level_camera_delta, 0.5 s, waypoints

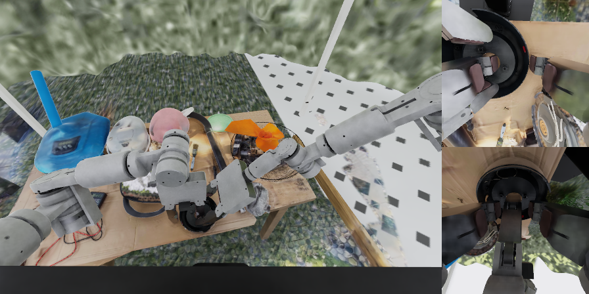R -90 769 300, -63 76 -13, 16 -4 -99, 78. L -143 802 292, -6 100 -7, -99 -7 -14, 83. Base. Head 0 50. Camera 1522, 0 76 64, 100 0 0

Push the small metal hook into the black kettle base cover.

R499504501500500500500 L500500500500500500499 B500500500 E500500
